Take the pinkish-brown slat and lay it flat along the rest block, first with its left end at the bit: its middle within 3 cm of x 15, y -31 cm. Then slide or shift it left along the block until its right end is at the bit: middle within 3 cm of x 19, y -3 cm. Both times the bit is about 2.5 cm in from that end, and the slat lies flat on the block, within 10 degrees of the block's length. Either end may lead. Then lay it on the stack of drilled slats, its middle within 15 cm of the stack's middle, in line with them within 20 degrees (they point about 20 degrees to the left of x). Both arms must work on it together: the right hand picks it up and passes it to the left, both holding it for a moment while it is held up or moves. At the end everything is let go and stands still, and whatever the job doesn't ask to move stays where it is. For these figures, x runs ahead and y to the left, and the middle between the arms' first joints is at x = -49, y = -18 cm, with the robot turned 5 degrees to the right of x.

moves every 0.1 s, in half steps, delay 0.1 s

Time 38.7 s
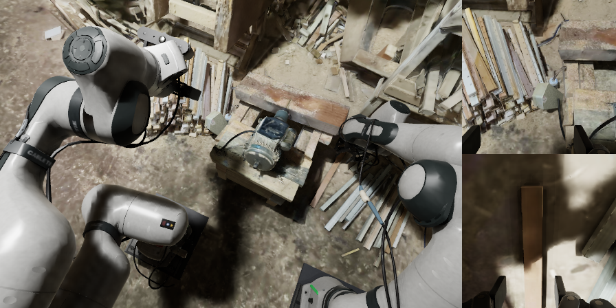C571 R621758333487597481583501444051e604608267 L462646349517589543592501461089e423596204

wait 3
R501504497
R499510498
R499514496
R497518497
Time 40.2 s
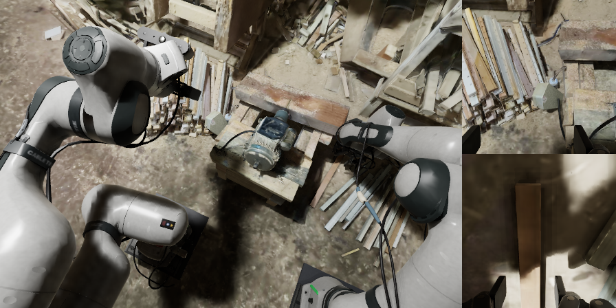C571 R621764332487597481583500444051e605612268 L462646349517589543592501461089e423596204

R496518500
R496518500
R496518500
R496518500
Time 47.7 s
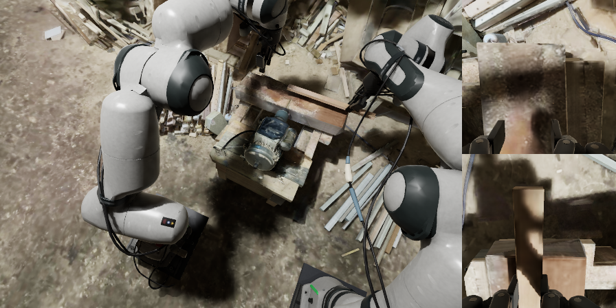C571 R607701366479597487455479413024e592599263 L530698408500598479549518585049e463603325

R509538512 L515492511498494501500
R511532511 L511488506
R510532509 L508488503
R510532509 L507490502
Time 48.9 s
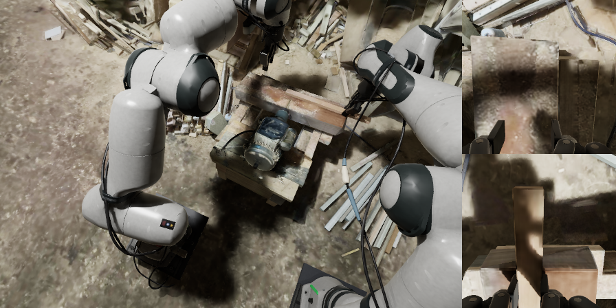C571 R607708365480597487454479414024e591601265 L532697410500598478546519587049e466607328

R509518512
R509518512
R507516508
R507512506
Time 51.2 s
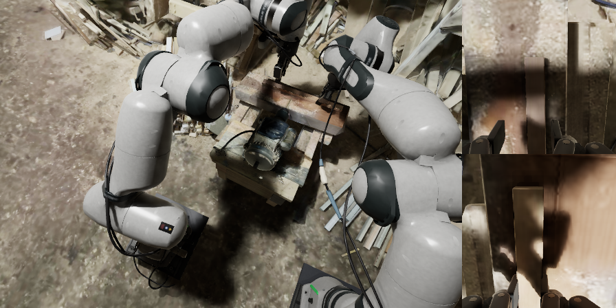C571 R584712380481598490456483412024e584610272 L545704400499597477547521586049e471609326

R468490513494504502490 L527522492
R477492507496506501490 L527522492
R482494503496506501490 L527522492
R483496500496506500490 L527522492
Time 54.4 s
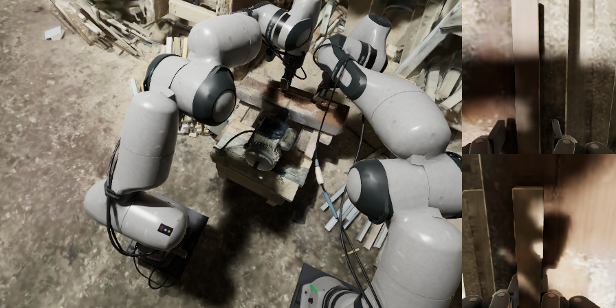C571 R580712382481598490456482412024e583613273 L553714395500598478546519587049e475611326

R482504498496504501490 L500514500
R482504498496504501490 L500514500
R482504498496504501490 L500516500
R482504498496504501490 L500516500
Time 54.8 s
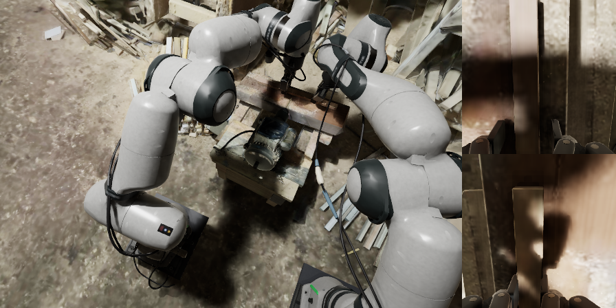C571 R580712382481598490456482412024e583613273 L553715395500598478546519587049e475612326

R482504498496504501490 L500516500
R482504498496504501490 L500516500
R482504498496504501490 L502516499
R482504498496504501490 L500500500
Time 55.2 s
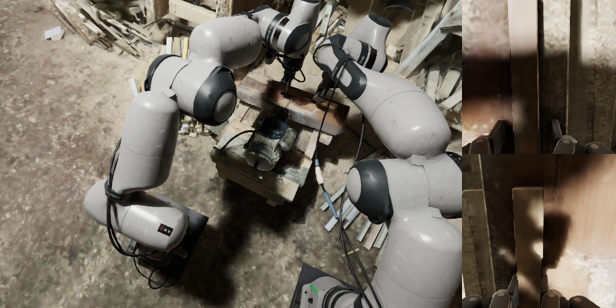C571 R580712382481598490456482412024e583613273 L553716395500598478546519587049e475612326

R482504498496504501490
R482504498496504501490
R482504498496504501490
R482504498496504501490 L500494500500500500491
R482504498496504501490 L498490501500500500491
R482504498496504501490 L498490501500500500460
R482504498496504501490 L497492499498500501461
R482504498496504501490 L497492499498500501462
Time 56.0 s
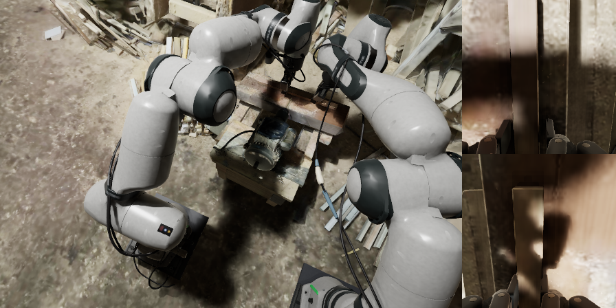C571 R580712382481598490456482412024e583613273 L553716395501598478546519587033e475612326

R482504498496504501490 L497494499498500501472
R482504498496504501490 L499494498498500501476
R482504498496504501490 L499494498498500501476
R482504498496504501490 L499494498498500501476
R482504498496504501490 L499494498
R482504498496504501490 L499494498
R482504498496504501490 L499494498
R482504498496504501490 L499494498
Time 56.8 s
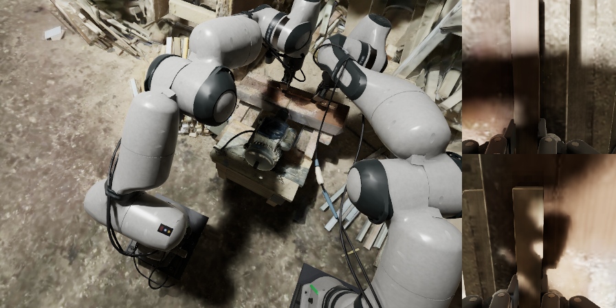C571 R580712382481598490456483412024e583613273 L553716395500598478546519587024e475612326

R481496501496504500490 L498488501
R482490503496504500490 L497482503
R479484506496504500490 L494478507
R476480510496504500490 L493476509
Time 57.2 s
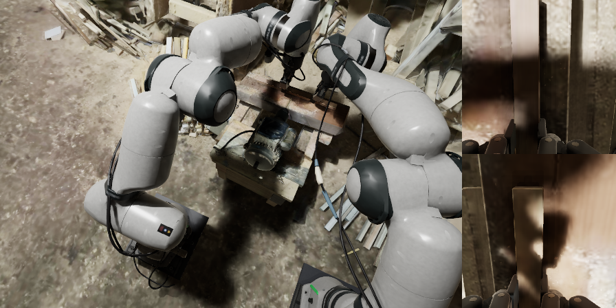C571 R579712382480598490455482412024e583613273 L552715396500597478545520587024e475612326

R472482511496504500490 L489478511
R468482513496504500490 L484482513
R463488515496504500490 L480488514
R461490515496504500490 L475492514
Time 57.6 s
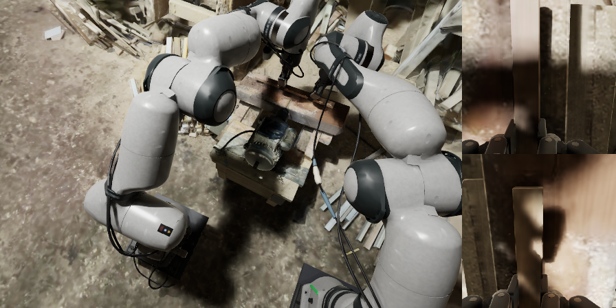C571 R577711384480598491455483412024e582614274 L549713397498597478545521587024e474612326

R458492514496504500490 L474494515
R457494515494502500490 L473496513
R459492512494502500490 L477496511
R463492510 L480496508
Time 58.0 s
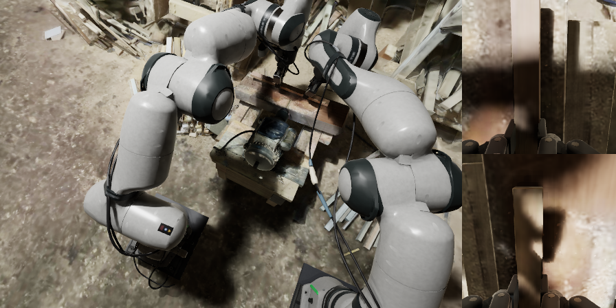C571 R572711387480598491455483413024e581618275 L545713400498597477545521587024e473611327

R472492505496502500525 L489494504502502495490
R480490499496502500525 L497494499502502495490
R486488497496502500525 L502492495502502495490
R492484497496502500517 L500496496
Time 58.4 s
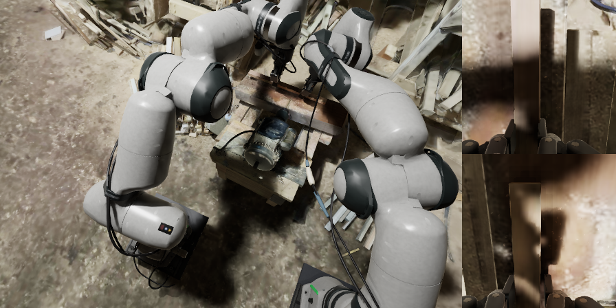C571 R569713388480597490455482412036e580621276 L543713402499597477544521587024e472611327

R500480500496504500508 L498500494
R502478499 L498506494
R503480501 L498506494
R505488502 L499504498
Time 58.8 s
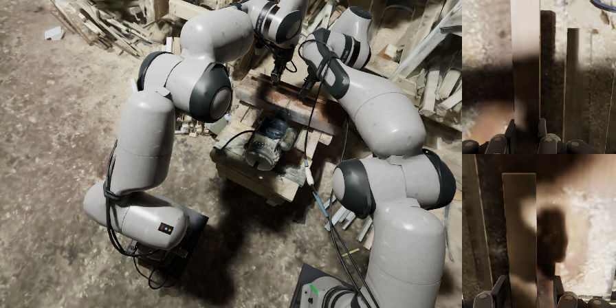C571 R567711387480597489455481413049e579621277 L543712401499597478545520587024e472610327

R506496500
R504502500
R504504499 L497498503
hold
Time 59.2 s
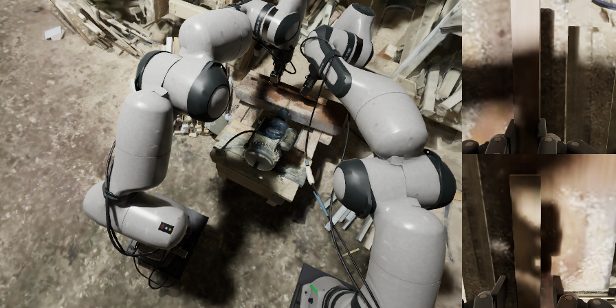C571 R568710388479597489454480414048e580622277 L543713401500598478546519587024e471609326

R505478502 L490502506
R510454504 L479506513
R521428498 L467508520
R529414491 L458510523
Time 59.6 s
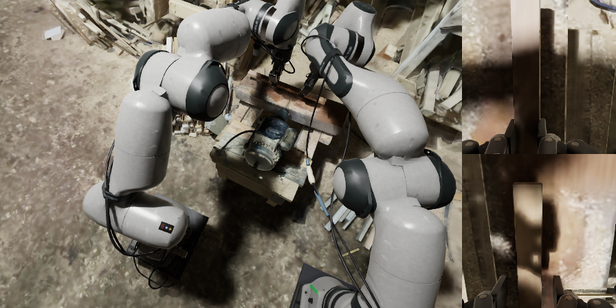C571 R569707388480597488454480414048e580622277 L541713401501598478546519587024e470609327

R532414483 L456510524
R539418463500500500514 L456510524
R543426446500498500514 L456508524
R544438433500498500511 L458508523
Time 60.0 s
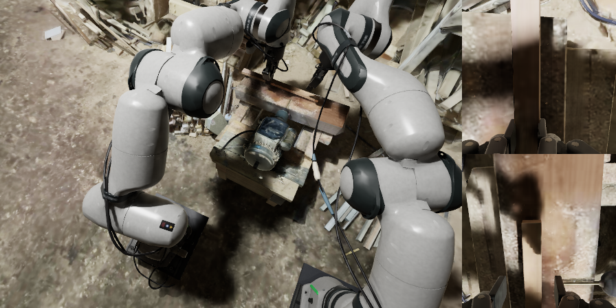C571 R574696388480597490453481414055e582617275 L535714405501597478546519587024e467609328

R549446416498496501512 L456508524
R551450407498494501510 L454508525
R552456404500494500508 L456508524
R552456402502494499511 L456510524
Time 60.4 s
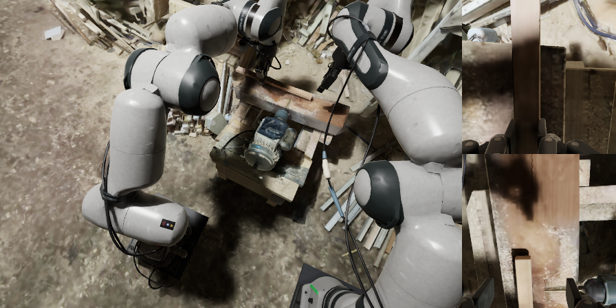C571 R581688381480597488452480415073e584607269 L529715408501597478546519587024e465609329

R550460405503494501511 L457510521
R544464410503494501508 L461510520
R536472421504494500500 L470508516
R529480432504494500505 L477508511
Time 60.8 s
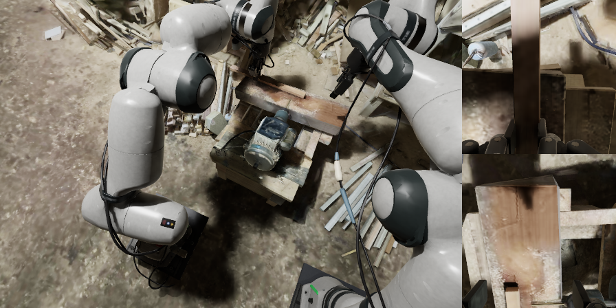C571 R588682371480597487452479415084e586597262 L523716411501598478546519587024e463609329

R524484441505494502505 L484510508
R522488448505494502500 L487512505
R520490453505494502500 L489512504
R518490458504496500500 L491510506
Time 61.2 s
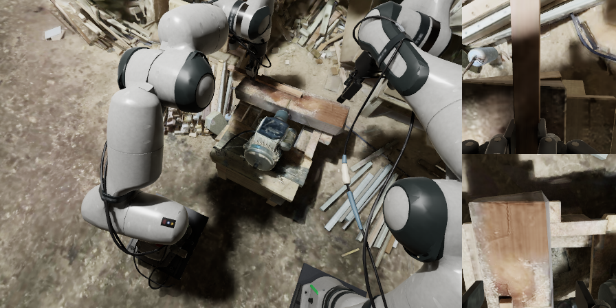C571 R591679365480597487452479415089e586592257 L520718412501598478546519587024e462609330

R513494467504496500500 L491514504
R509496473506494500500 L490518502
R506500478506494500500 L490520502
R505502481504494500500 L490520502
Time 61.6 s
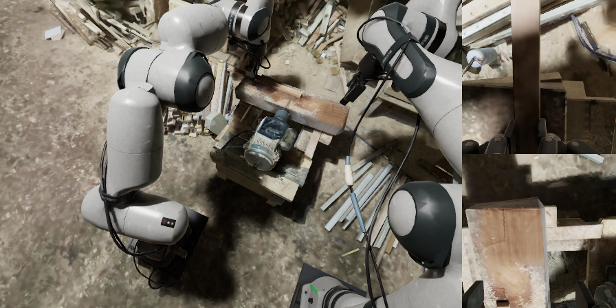C571 R593678363480597487452479415089e587590255 L520719411501598478546519587024e462609330

R503502481505494502500 L490520502
R504500483505494502500 L490516502
R503502481 L490516502
R500506478 L490516502
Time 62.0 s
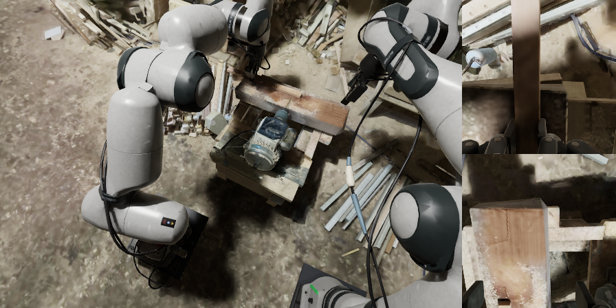C571 R593677363481597489454481413089e587589254 L520719411501598478546519587024e462609330

R497512482 L490516502
R493514488 L490516502
R494512496 L492516501
R494506502 L492516501
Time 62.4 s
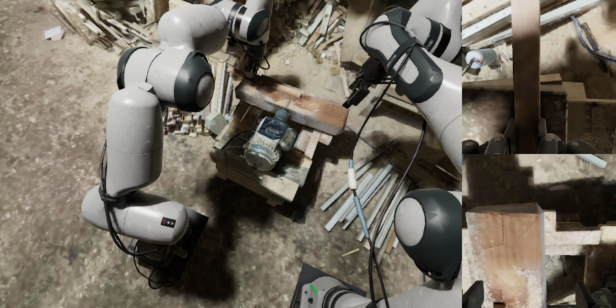C571 R594677360481597489455481413089e586587252 L520719412501598479546519587024e462609330

R496500506 L494516500
R498498505 L496516500
R498498507 L497516499
R500498506 L497516499
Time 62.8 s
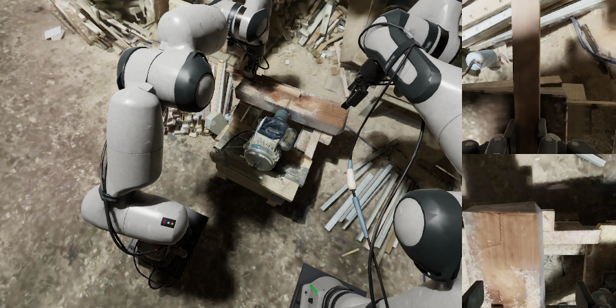C571 R593678360480597488454480413089e586587252 L519719412501598479546519587024e462609330

R500498506 L497516499
R500498506 L497516499
R500498506 L497516499
R501498504 L497516499
R501500504 L497516499
L497516499
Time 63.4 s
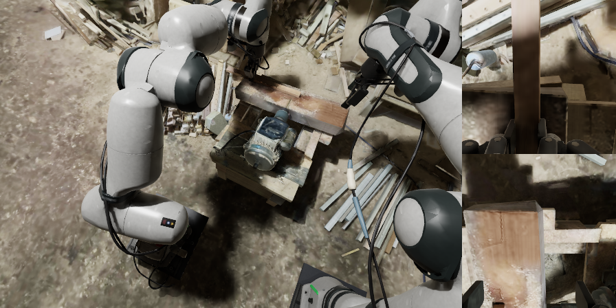C571 R593677360480597489454481413089e586587252 L519719412501598479546519587024e462609330

L497516499
L497516499
L497516499
L497516499
L497516499
L497516499
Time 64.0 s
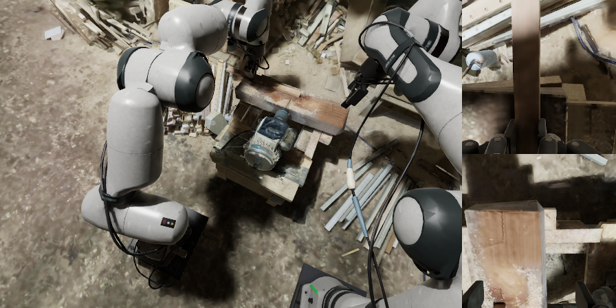C571 R593678361480597489454481413089e586587252 L519719412501598479546519587024e462609330

L497516499
L497516499
L497516499
L497516499
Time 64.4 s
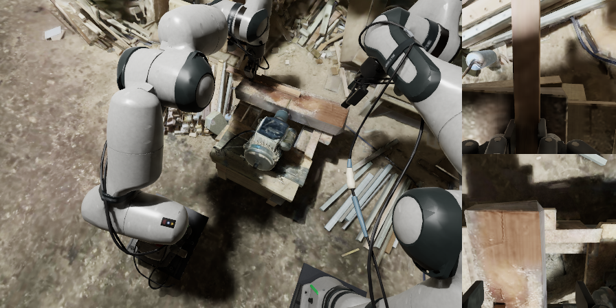C571 R593678361480597489454480413089e586587252 L519719412501598479546519587024e462608330

L497516499
L493496498506500498490
L491476499512500493490
L474448500525498488490
L457420495532498483490
